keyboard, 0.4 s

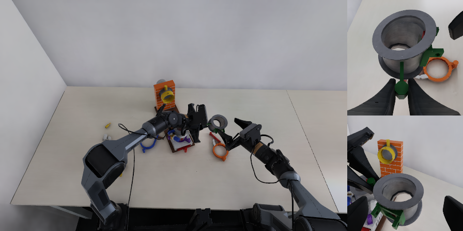R 225 686 418, -57 21 80, 81 -1 58, 86. L 130 715 447, 69 65 31, 13 31 -94, 13. Camera 929, 0 82 57, 100 0 0

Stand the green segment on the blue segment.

R> a27 f25 s4 k1 q8 L> a55 f3 w11 k7 q6 x13
